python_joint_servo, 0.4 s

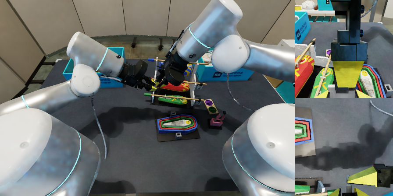R joints -96 78 -4 128 -70 31 -45, 591 -29 264, 0 45 -89, 0 89 45, 17. L joints 75 78 21 124 68 40 -30, 592 -9 241, 0 -82 -57, -100 1 0, 29. Camera 141 35 736, 61 -2 -79, -3 -100 0
right.servo_j([-1.684, 1.366, -0.065, 2.232, -1.228, 0.549, -0.793])
right.gripper.move(0.017)
left.servo_j([1.312, 1.368, 0.370, 2.160, 1.189, 0.706, -0.524])
left.gripper.move(0.029)

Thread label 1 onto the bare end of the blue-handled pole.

right.servo_j([-1.683, 1.366, -0.065, 2.231, -1.229, 0.549, -0.793])
right.gripper.move(0.000)
left.gripper.move(0.048)
